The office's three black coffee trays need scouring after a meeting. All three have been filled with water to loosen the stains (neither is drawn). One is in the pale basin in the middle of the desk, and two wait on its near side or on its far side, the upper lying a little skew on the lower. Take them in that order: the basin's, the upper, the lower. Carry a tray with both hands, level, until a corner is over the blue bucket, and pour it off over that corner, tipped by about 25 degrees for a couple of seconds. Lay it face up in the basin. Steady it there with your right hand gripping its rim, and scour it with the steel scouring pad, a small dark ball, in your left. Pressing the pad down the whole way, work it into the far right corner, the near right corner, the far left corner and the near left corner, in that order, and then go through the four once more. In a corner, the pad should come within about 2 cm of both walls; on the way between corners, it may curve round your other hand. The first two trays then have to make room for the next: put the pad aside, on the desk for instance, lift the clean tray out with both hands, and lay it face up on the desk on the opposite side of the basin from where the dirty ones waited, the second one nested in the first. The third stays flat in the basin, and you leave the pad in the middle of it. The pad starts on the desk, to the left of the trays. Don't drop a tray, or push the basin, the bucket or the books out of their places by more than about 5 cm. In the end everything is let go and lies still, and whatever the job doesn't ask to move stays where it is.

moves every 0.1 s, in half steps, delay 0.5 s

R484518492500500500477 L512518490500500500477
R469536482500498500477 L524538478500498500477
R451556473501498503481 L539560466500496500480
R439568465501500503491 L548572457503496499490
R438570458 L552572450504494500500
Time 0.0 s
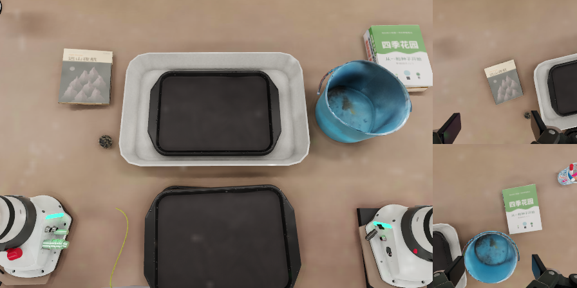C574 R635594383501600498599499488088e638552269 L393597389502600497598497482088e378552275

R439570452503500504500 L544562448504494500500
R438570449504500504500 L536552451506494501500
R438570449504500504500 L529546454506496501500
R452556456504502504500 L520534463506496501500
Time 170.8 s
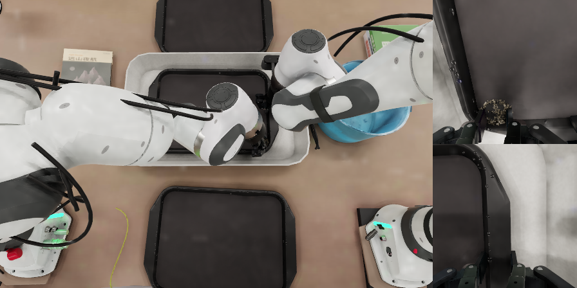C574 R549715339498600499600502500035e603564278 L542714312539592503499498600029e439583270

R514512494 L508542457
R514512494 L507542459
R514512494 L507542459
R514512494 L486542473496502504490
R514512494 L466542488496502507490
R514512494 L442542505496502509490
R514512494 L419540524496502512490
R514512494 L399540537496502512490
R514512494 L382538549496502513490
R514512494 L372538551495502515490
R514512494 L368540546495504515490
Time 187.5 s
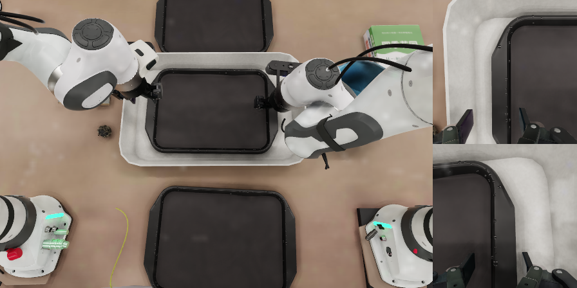C574 R547714341489597522599511500065e600563273 L450695339502599511600498502062e395551266

R503496495 L504510504
L503506504
hold
hold
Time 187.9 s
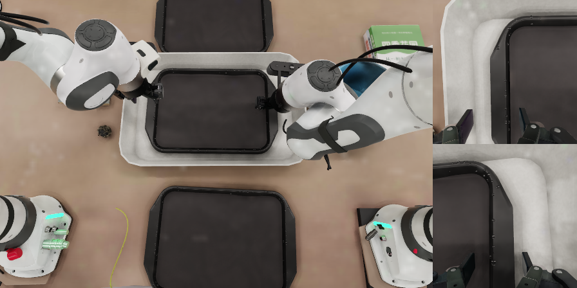C574 R548714341489597523599511501065e600563272 L451696340502599512600498501062e396552266

L500496500
L499496497
L499496497
L499498497
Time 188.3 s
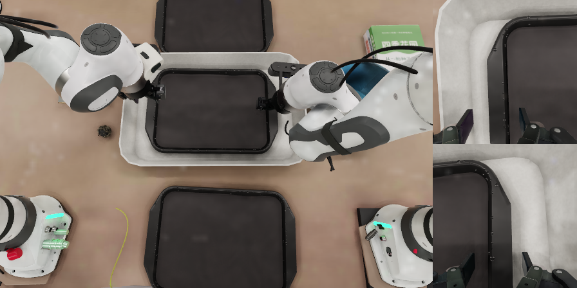C574 R549713340489597523599511501065e601562271 L451698340501599514600499499062e399553266

L499498497
L499498497
L499498497
L499498497
L499498497
L499498497
L499498497
L499498497
L497498496
L497498496
L497500496
L497500496
L496500496
L496500496
R498502504 L495524497
R498502504 L496546500
R499500506 L496564503
R500500504501502498500 L498572508
R500500504 L500572513505502503500
L502560514505502503500
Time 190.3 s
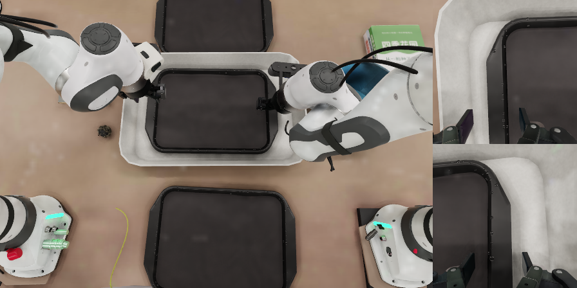C574 R549713340489597523599511501065e601562271 L452697341501599514600499500062e399553266

L504552515506502501500
L505542516
R499502497 L505538518
L505532518
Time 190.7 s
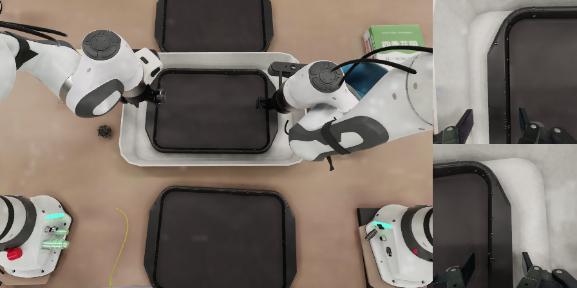C574 R549713340489597523599511501065e601562272 L451702339502599512600498501062e401554268

R501506498 L505530516
R502510501 L507530517
R502510501 L507530517
R500508500 L507526517
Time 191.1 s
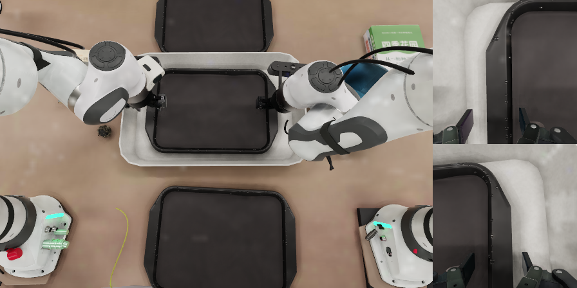C574 R548713341489597524599511500065e600562271 L450709339501599513600499502062e407557270

R499506502 L507522517
R497504501499500502495 L509518518
R497502501499500502495 L509516518
R498502499499500502492 L508514515502504501495
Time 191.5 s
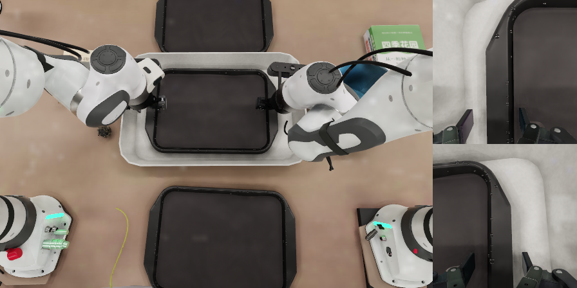C574 R549714341490597524599510500065e599563271 L450712338501599513600499502062e409558271

L505512512502502501495
R498502499499500502494 L503508508502502501493
L503504504
R499500502500500500494 L500500500500500500495
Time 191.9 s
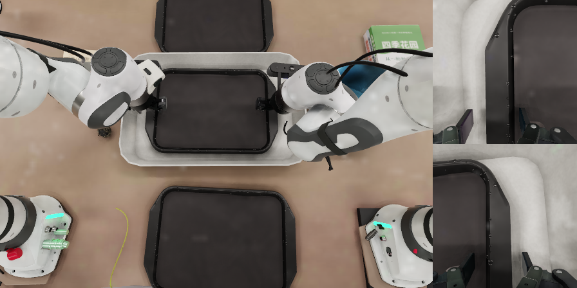C574 R549715341490597524600510500065e599563272 L450713339501599513600498502062e410559272

hold
R500500500500500500460 L499496497498500499460
R500500500500500500460 L499496497498500499460
R500502500500500500460 L499496497500500500460
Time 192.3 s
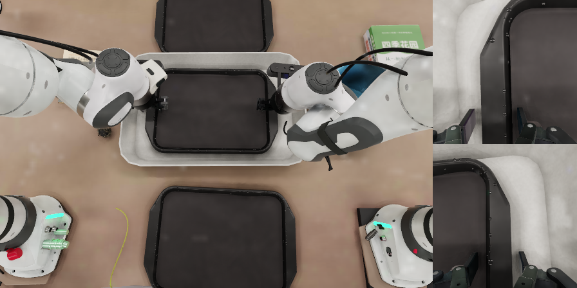C574 R549715341490597523599510500055e599563272 L451715341501599515600499500056e413561273

R500502500500500500463 L497498496499500502461
R498500499500500500466 L497498496499500502461
R498500499500500500466 L497498496499500502461
R498500499500500500466 L497498496
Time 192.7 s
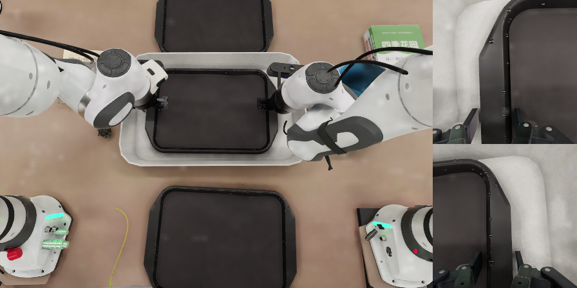C574 R548715341490597523599511500042e599563272 L451716341501599515600499500045e413561274

L497498496
L497498496
L497498496
L498498495
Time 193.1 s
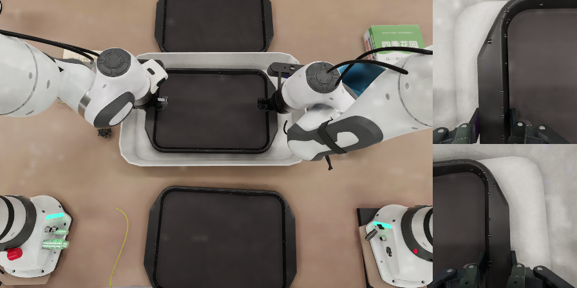C574 R549715341490597523599510499034e599563272 L451715341501599515600499500039e413561274

L498498495
L498498495
L498498495
L498500495
L498500495
L497500496
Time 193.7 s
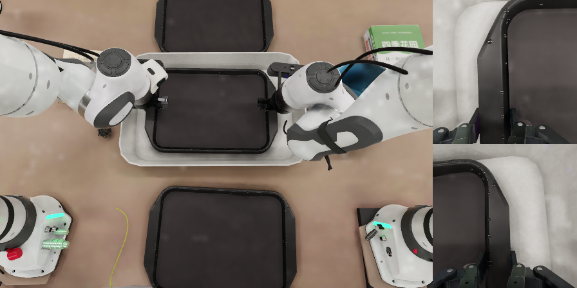C574 R549715341490597523599511499034e599563272 L451715341501599515600499500039e413561274

hold
hold
R499496502 L497494496
R500492504 L496490496
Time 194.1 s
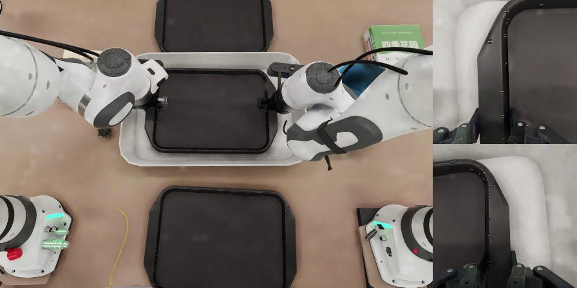C574 R549715341490597523599511499034e599563272 L451715341501599515600499500039e413561273

R500482504 L497480496
R502472505 L499472497
R504458504 L501460498
R507446504 L504452497
R509434500 L506440496
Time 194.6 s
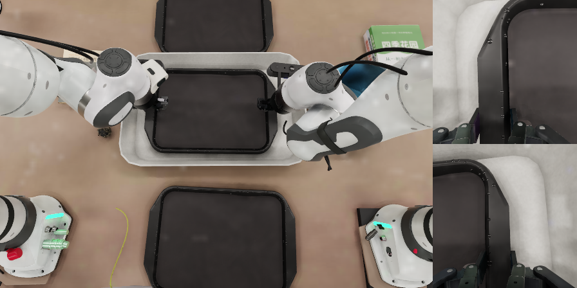C574 R548715341490597523599511499034e599563272 L451715341500599514600500500039e413561273

R513424497 L507432495
R514412498 L509424495
R514406498 L511418496
R514404512 L513416511500502496490
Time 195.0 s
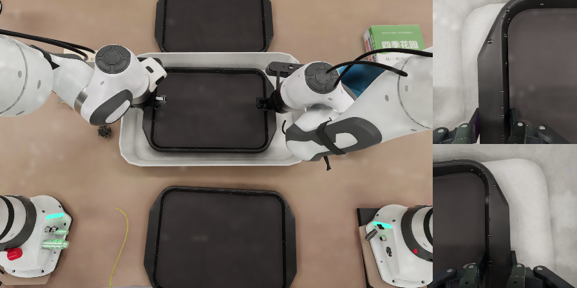C574 R547713341489596524599511500034e599563271 L450712341499599514600501501039e411559272

R517404524 L514414525500502496490
R516418553498502499490 L514430554501502494490
R517432578 L515444579503502495490
R519452570 L515464572504504496490
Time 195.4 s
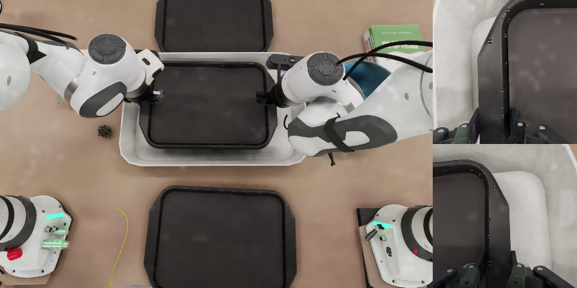C574 R547707343489596525599511500035e603560268 L449705342499599514600501501039e406556269

R519470579500500500490 L517480582
R517484587 L516494590
R516492584 L514504589
R516498595 L512508602
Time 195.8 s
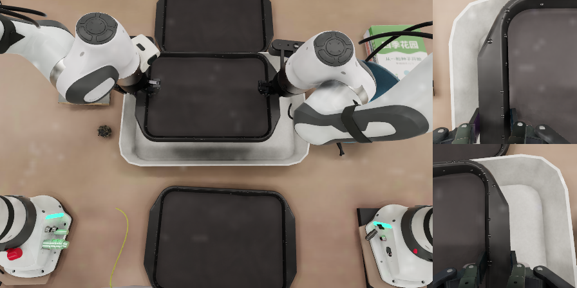C574 R546695346489597524599511501035e611556265 L449693345499599514600500502039e396552266

R515500601 L512512606502502501490
R515500601500500496490 L514512607
R517500606 L514512612
R517500606 L515514614
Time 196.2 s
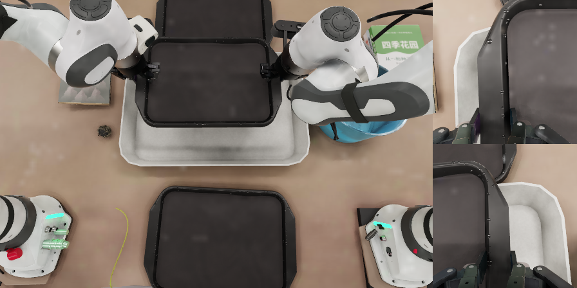C574 R547690357488596525599512501034e611556268 L449689354501599515600498502038e397552268

R517502609 L516514617502502501490
R516502584 L516516590
R518502585 L516516593
R516502588 L516518595
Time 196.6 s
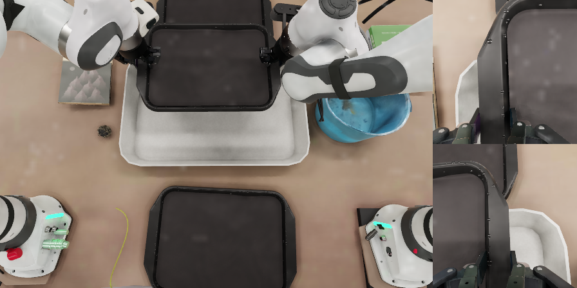C574 R547690369488596526599512502034e607560273 L449688367501599516600499502038e403556272

R516500597496500498490 L515516605
R517498606 L514516616
R517500611499500497490 L517518620503504499490
R516500602 L517520611
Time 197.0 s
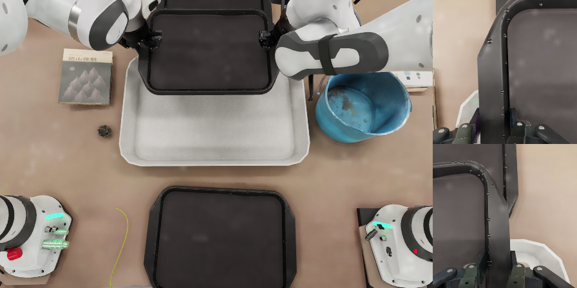C574 R547690382488596527599512502034e603564279 L449688379500599517600499503038e408560278

R517500605 L517520611e522566573
R517500606499498497490 L516522613e518570576
R516498590 L515520597
R516498595 L515520601501502498490
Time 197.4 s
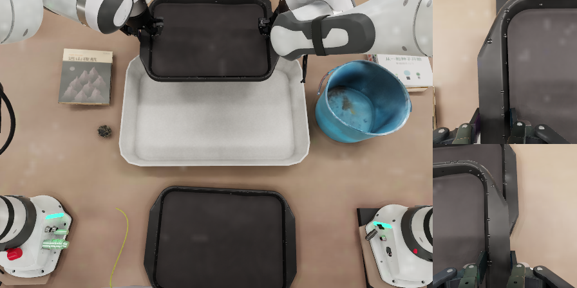C574 R547690393488596527599512501034e601568285 L449688389500599517600500503038e411564283

R516496597 L516520604
R517496578 L516520584
R518498580 L517524587
R518500580 L518528589502504496490
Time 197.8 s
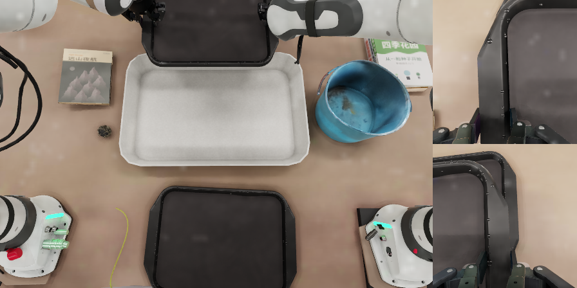C574 R547691408489595528599511502034e599576293 L449688404499598518600500503038e414571291

R517508582 L517538591503504495490
R517516582 L517546591503504495490
R517528569 L517558578501504494490
R517536555499498497490 L516566566500504496490
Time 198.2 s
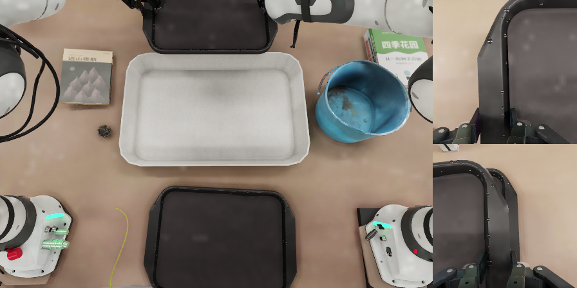C574 R547691419488595529599512502034e598583299 L449687415498598518600501504038e415578298

R518538540 L515568550501504494490
R517534529 L516566539501504494490
R516528521 L516560530501504494490
R516520517 L516552526503504495490
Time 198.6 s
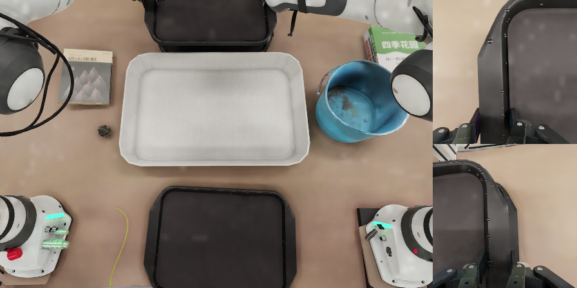C574 R547692427489595528599511502034e598590305 L449688423498598519600501504038e416584303

R516512517 L514544525503504495490
R517506515 L515540523504504493490
R516504517 L514538525504504493490
R516504517 L514540525504504493490
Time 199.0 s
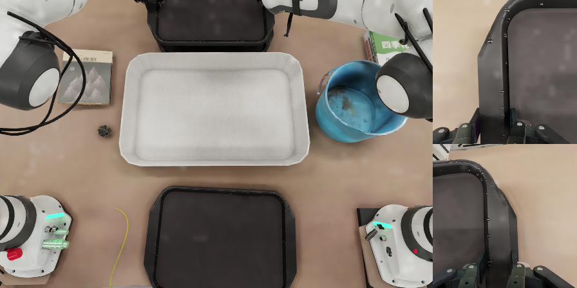C574 R547701433489595528599511502034e598599309 L449696428498598518600502504038e417592309

R516504517 L514540525505504494490
R516506517 L514542525506504492490
R516500517 L514538525506504492490
R516494517 L514532525506504492490
